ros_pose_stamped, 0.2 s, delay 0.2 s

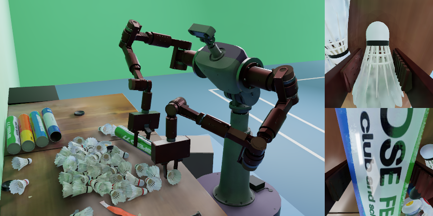R 596 -86 44, 17 2 -99, 98 9 17, 65. L 642 225 33, 1 -1 -100, -99 16 -1, 38. Base. Camera 1463 1358 845, -53 -77 -34, -82 57 0
right_pose: {position: {x: 0.5957, y: -0.0862, z: 0.0442}, orientation: {x: 0.670, y: 0.737, z: 0.066, w: 0.055}}
right_gripper: {position: 0.0654}
left_pose: {position: {x: 0.6417, y: 0.2253, z: 0.0332}, orientation: {x: 0.647, y: -0.762, z: 0.006, w: 0.000}}
left_gripper: {position: 0.0383}
base: {forward: 0.0000, left: 0.0000, turn_left: 0.000}

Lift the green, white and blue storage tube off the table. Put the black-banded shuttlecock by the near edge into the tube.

right_pose: {position: {x: 0.5971, y: -0.0951, z: 0.1253}, orientation: {x: 0.689, y: 0.720, z: 0.079, w: 0.041}}
right_gripper: {position: 0.0586}
left_pose: {position: {x: 0.6458, y: 0.2191, z: 0.1242}, orientation: {x: 0.637, y: -0.771, z: 0.017, w: -0.009}}
left_gripper: {position: 0.0354}
base: {forward: 0.0001, left: 0.0001, turn_left: 0.004}
